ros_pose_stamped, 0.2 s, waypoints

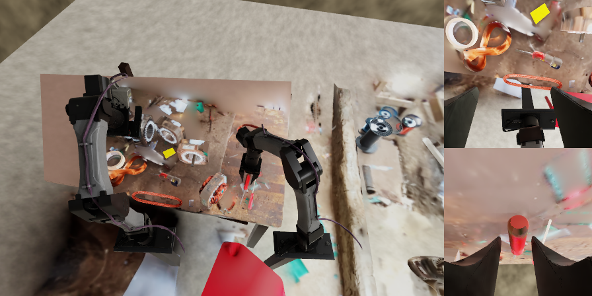R 262 -93 18, -17 4 -99, -22 -97 0, 37. L 280 356 321, 50 1 -87, -1 -100 -1, 87. Camera -182 15 982, 53 1 -85, 3 -100 1
right_pose: {position: {x: 0.2616, y: -0.0934, z: 0.0185}, orientation: {x: -0.990, y: 0.112, z: 0.085, w: 0.008}}
right_gripper: {position: 0.0371}
left_pose: {position: {x: 0.2799, y: 0.3561, z: 0.3213}, orientation: {x: -0.967, y: 0.005, z: -0.256, w: 0.004}}
left_gripper: {position: 0.0870}

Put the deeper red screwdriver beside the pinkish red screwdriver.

right_pose: {position: {x: 0.2576, y: -0.0953, z: 0.0145}, orientation: {x: -0.989, y: 0.120, z: 0.086, w: 0.003}}
right_gripper: {position: 0.0373}
left_pose: {position: {x: 0.2800, y: 0.3560, z: 0.3214}, orientation: {x: -0.967, y: 0.005, z: -0.257, w: 0.004}}
